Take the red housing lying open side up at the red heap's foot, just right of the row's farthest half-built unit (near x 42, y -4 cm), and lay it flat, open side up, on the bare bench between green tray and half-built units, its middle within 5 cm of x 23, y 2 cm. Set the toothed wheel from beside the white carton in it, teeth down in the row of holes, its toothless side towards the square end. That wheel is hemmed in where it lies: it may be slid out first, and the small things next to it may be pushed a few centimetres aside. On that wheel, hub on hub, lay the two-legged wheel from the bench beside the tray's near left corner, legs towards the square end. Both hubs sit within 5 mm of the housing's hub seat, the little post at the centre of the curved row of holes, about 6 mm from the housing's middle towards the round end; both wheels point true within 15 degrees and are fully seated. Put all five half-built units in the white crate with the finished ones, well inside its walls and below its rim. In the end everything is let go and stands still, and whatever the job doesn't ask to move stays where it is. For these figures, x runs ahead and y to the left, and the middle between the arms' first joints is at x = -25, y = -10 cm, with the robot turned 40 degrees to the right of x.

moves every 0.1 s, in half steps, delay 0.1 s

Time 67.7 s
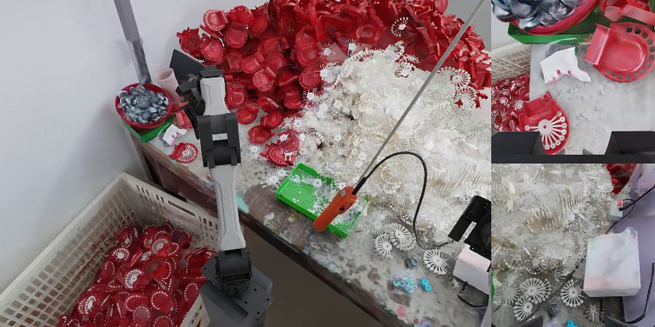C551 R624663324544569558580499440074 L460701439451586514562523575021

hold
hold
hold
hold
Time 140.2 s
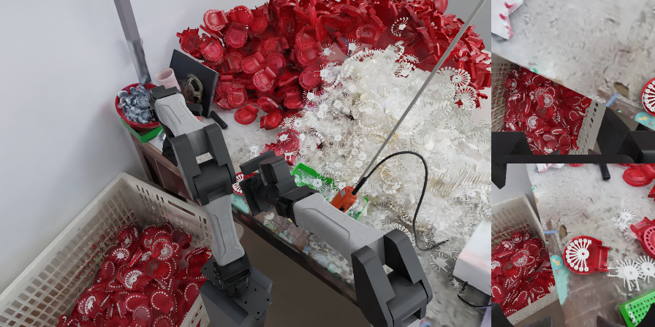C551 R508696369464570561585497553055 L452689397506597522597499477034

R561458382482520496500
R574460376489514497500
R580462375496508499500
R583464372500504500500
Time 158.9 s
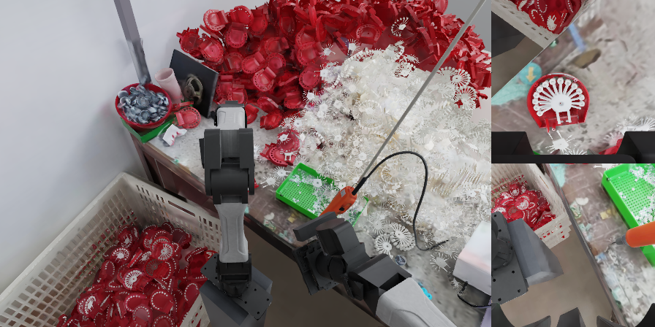C551 R539689315475583549589499546055 L504700404507599508483493598032

L511476503508504498500
L509484504506502498500
L505494503
hold
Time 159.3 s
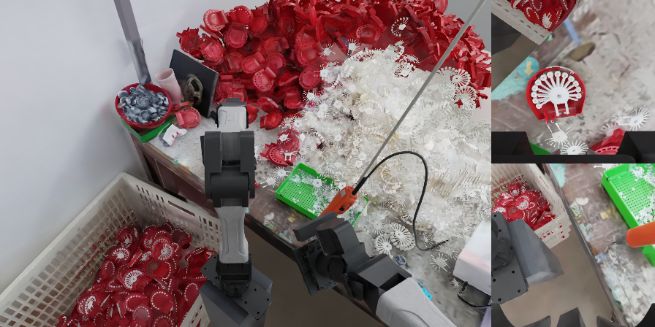C551 R539689315475583549589499546055 L506697405507599511485490598032

hold
hold
hold
hold
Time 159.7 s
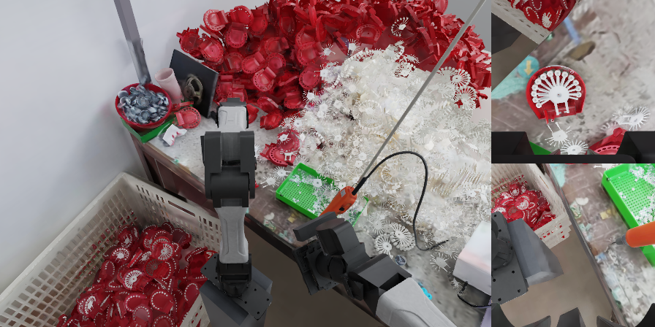C551 R540689315475583549589499546055 L506697405508599511485490598032

hold
hold
hold
hold
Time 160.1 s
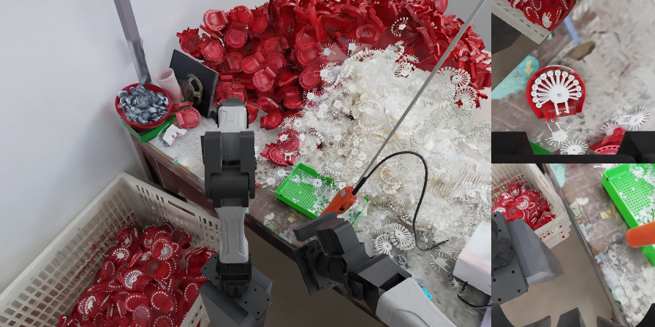C551 R540689315475583549589499546055 L506697405508599511485490598032

hold
hold
hold
hold
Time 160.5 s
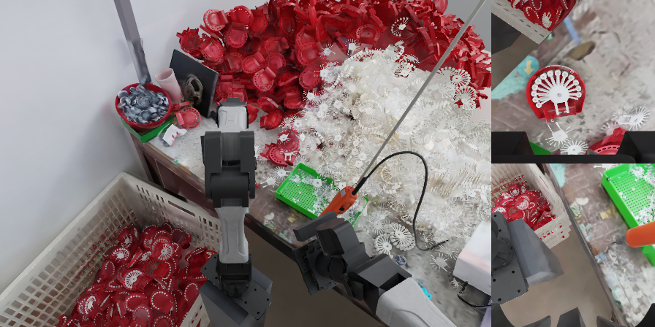C551 R540689315475583549589499546055 L506697405508599511485490598032

done
